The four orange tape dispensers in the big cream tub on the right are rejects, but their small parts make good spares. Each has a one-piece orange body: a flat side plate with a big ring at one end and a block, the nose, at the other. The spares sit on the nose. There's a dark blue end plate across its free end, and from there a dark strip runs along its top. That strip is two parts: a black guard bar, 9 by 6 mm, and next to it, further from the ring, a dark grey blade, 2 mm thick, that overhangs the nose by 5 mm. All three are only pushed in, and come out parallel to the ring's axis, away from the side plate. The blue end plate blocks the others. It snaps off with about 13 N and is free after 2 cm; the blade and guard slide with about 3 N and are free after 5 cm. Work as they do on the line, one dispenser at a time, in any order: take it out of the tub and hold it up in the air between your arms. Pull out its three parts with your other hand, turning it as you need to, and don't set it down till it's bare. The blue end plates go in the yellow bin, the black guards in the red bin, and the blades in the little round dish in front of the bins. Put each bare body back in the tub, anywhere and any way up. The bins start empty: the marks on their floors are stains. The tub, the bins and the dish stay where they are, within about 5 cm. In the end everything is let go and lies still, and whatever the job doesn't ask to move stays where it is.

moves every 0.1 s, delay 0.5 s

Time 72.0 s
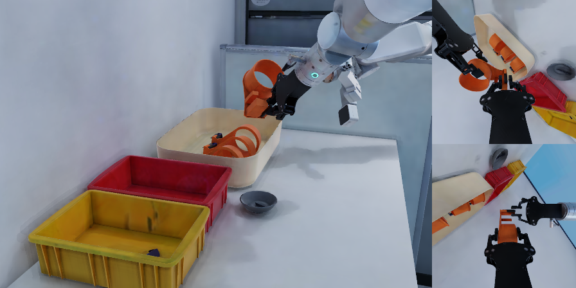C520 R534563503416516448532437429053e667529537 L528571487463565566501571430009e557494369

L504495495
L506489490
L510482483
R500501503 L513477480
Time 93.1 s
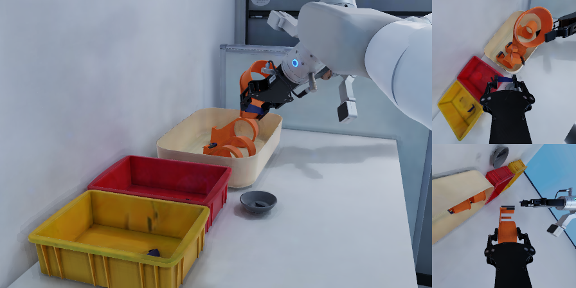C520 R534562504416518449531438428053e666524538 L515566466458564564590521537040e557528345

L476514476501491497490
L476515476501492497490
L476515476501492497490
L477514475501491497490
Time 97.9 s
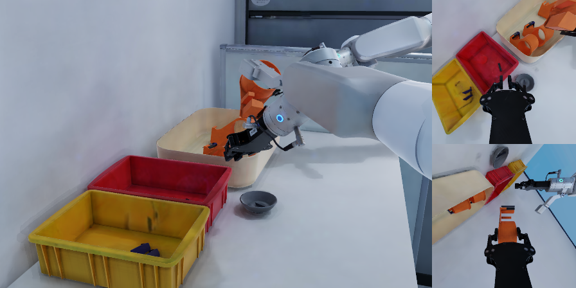C520 R534562504416518448531438428053e666524538 L509583456453566559586518548013e562539340

L521481524499508502500
L524476528499509503500
L529474533498510503500
L519482522499507502500
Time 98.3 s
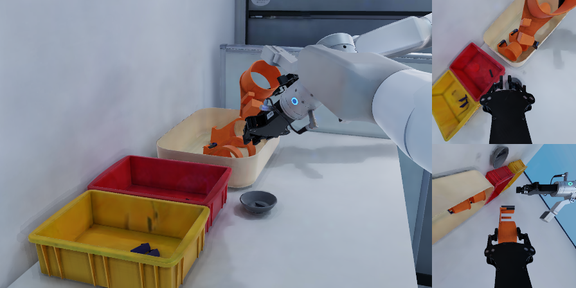C520 R534562504416518448531438428053e666524538 L516579464457565562589521540013e560539345

L507493508e497492505
hold
hold
hold
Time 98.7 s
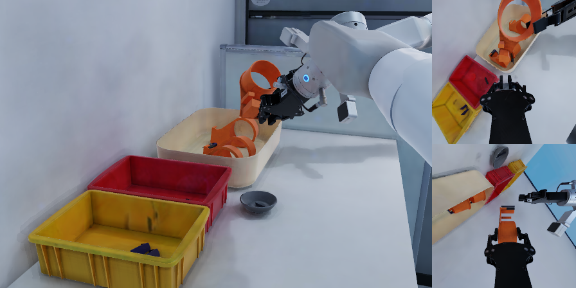C520 R534562504416518448531438428053e666524538 L525571474462565565592525529013e558536351

hold
L497504504
L495508508501500499500
L495511511
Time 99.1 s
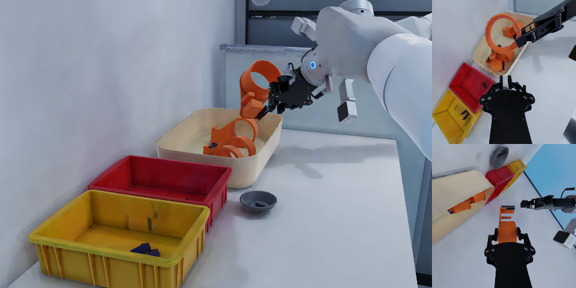C520 R534562504416518448531438428053e666524538 L529568478464565567593526525013e557533355

L495512511
L497511511
L497510510e498496509
L499506506500501499486e498495505
L500502502500501499486
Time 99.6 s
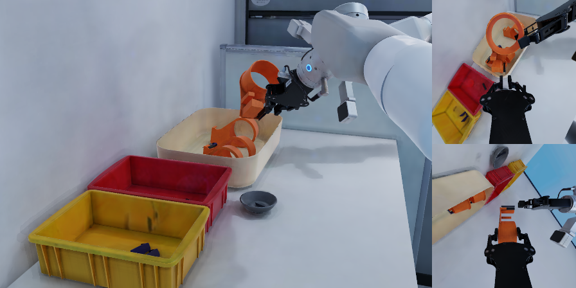C520 R534562504416518448531438428053e666524538 L527570480464565567593525526013e557533357

L500499501500500500494
hold
hold
hold
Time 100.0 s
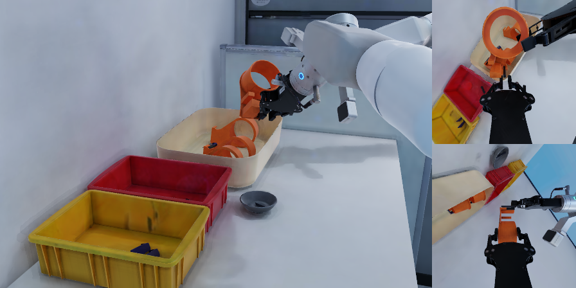C520 R534562504416518448531438428053e666524538 L525574483465565567594524525006e556533359

hold
hold
L501498499
L502496497
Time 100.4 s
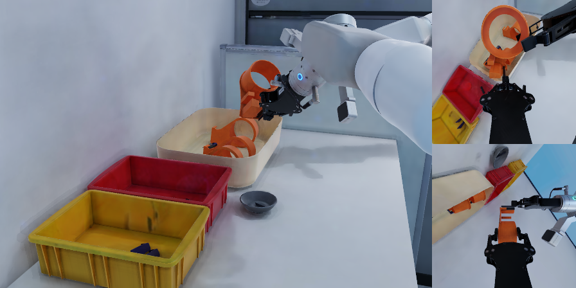C520 R534562504416517448531438428053e665524538 L525574483465565567594524525001e556533359

L505491491
L508486486
L510482483
L511480481
L509483485
L507487489e499488487
L503494493e499489492
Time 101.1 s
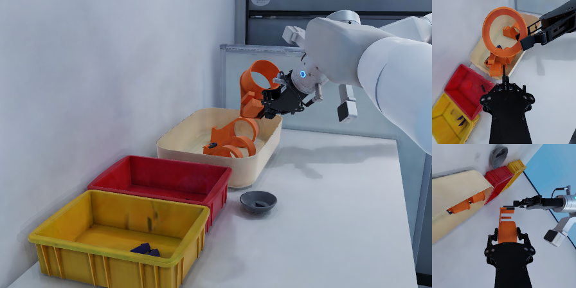C520 R534562504416517448531438428053e665524538 L527571480465566567594525525001e556532357

L499498496
hold
hold
hold
